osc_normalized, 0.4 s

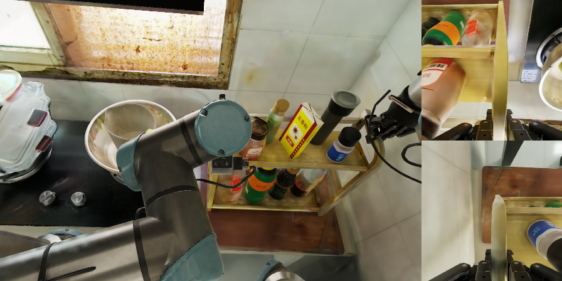R 403 -406 402, 14 -3 -99, 0 100 -3, 19. L 412 -17 400, 61 -6 -79, 0 100 -7, 17. Camera 12 36 919, 57 -5 -82, 2 -100 7

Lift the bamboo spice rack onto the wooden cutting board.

[0.002, -0.001, -0.024, 0.000, 0.000, 0.000, 1.00, -0.002, -0.003, -0.028, 0.000, 0.000, 0.000, 1.00]
